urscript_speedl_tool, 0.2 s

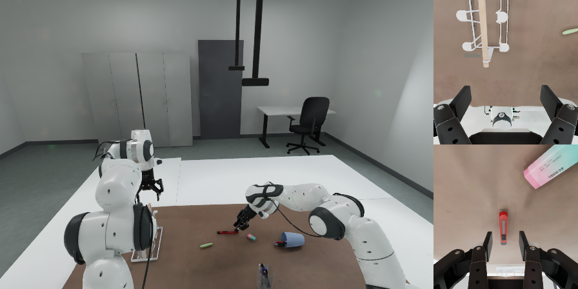R 114 934 1063, -57 82 -3, 4 0 -100, 42. L -324 639 903, 5 99 -15, 99 -3 13, 88. Camera 976, 0 36 93, 100 0 0

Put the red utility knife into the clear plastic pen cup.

speedl(in_tool([0.002, -0.002, 0.002, 0.00, 0.00, 0.00]), a=5) # right
rq_move(134) # right
speedl(in_tool([0.000, 0.000, 0.000, 0.00, 0.00, 0.00]), a=5) # left
rq_move(1) # left
